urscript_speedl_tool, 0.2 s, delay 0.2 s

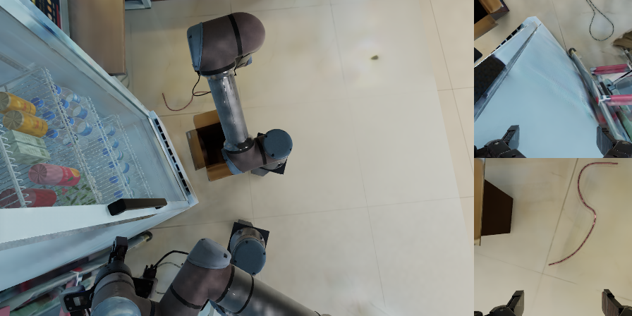R -122 1302 674, 9 100 2, -38 2 92, 87. L -336 702 -167, -47 87 13, -24 2 -97, 88. Camera 1778, 0 99 16, 100 0 0

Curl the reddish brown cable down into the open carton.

speedl(in_tool([-0.093, 0.142, 0.286, -0.01, 0.07, 0.11]), a=5) # right
rq_move(0) # right
speedl(in_tool([0.000, 0.000, 0.000, 0.00, 0.00, 0.00]), a=5) # left
rq_move(0) # left
